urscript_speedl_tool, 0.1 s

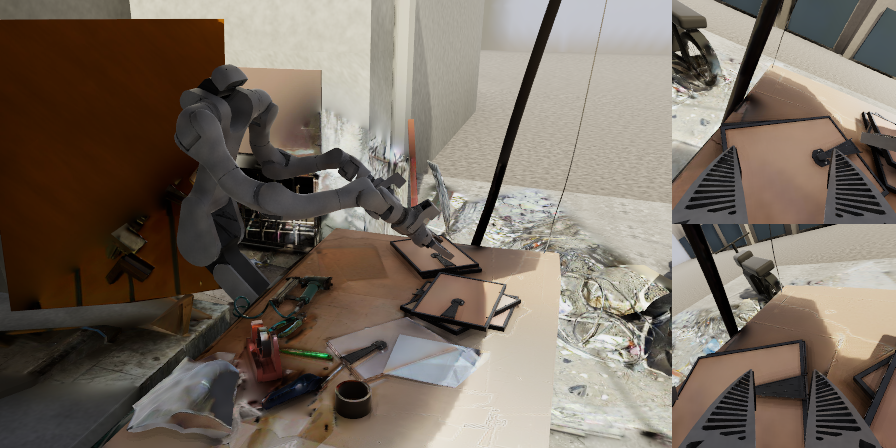R 359 755 1834, 68 61 41, 29 29 -91, 74. L 313 752 2040, 76 57 -31, -16 -29 -94, 118. Camera 854, 0 34 94, 100 0 0

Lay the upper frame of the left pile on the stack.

speedl(in_tool([0.000, 0.000, 0.000, 0.00, 0.00, 0.00]), a=5) # right
rq_move(99) # right
speedl(in_tool([-0.004, -0.037, -0.011, 0.09, 0.07, 0.01]), a=5) # left
rq_move(6) # left
